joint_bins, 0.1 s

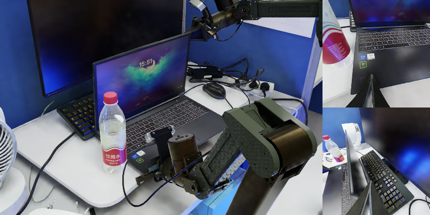R joints 5 110 101 -19 -53 -25, 507 -121 232, 45 84 -30, 88 -47 -1, 0. L joints -16 73 12 37 -1 1, 318 209 26, 87 -24 -44, -27 -96 -1, 0. Camera -214 755 653, 59 -63 -51, -73 -68 0

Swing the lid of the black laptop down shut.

130 121 120 127 131 126 0 128 127 128 127 128 128 0
